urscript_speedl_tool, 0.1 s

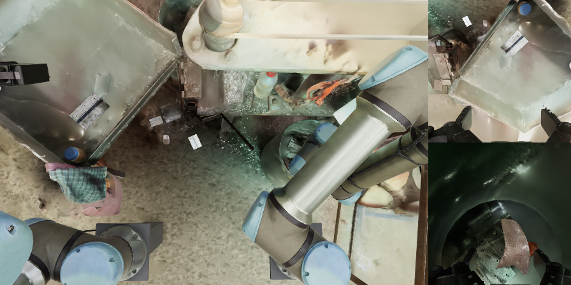R 395 1149 145, 6 98 -17, -92 -1 -39, 74. L -323 446 212, -1 87 49, -100 0 -1, 88. Camera 1351, 2 98 19, 100 -2 0

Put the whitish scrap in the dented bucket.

speedl(in_tool([-0.008, -0.011, -0.219, -0.01, -0.01, -0.05]), a=5) # right
rq_move(38) # right
speedl(in_tool([0.000, 0.000, 0.000, 0.00, 0.00, 0.00]), a=5) # left
rq_move(0) # left
